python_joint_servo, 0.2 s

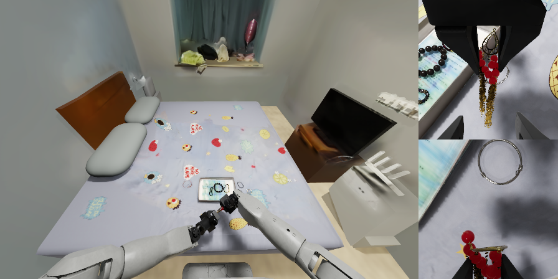R joints -12 -22 48 76 -124 -5 -58, 447 -37 110, 6 27 -96, -78 -59 -21, 22. L joints 22 38 -87 -83 28 -6 -18, 400 18 127, 60 -61 -52, -78 -59 -21, 40. Torso joints -222. Base. Camera 155 62 1041, 71 0 -70, 0 -100 0
right.servo_j([-0.217, -0.383, 0.829, 1.331, -2.172, -0.087, -1.014])
right.gripper.move(0.022)
left.servo_j([0.383, 0.672, -1.510, -1.440, 0.494, -0.104, -0.306])
left.gripper.move(0.040)
torso.move(-0.222)
base.move(0.000, 0.000, 0.000)

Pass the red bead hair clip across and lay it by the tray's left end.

right.servo_j([-0.217, -0.383, 0.831, 1.331, -2.173, -0.087, -1.014])
right.gripper.move(0.000)
left.servo_j([0.380, 0.672, -1.510, -1.440, 0.493, -0.104, -0.306])
left.gripper.move(0.042)
